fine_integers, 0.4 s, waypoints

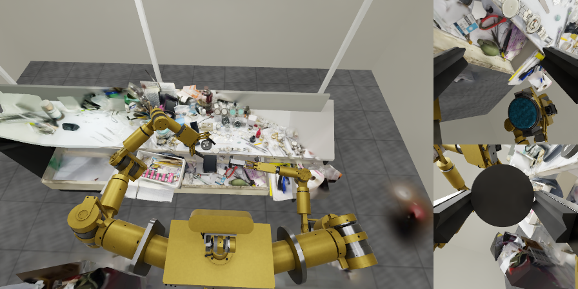R 433 -53 313, 16 99 -2, 38 -8 -92, 67. L 519 73 279, -1 -62 -79, 63 -62 48, 84. Camera -154 2 1414, 53 2 -85, 4 -100 0
43338,-5316,31271,-15969,-1885,-4351,6673,51912,7297,27940,23590,8257,-2962,8448

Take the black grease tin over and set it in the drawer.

43339,-5316,31271,-15969,-1885,-4351,2604,46478,4920,30561,17488,9273,-7849,8624
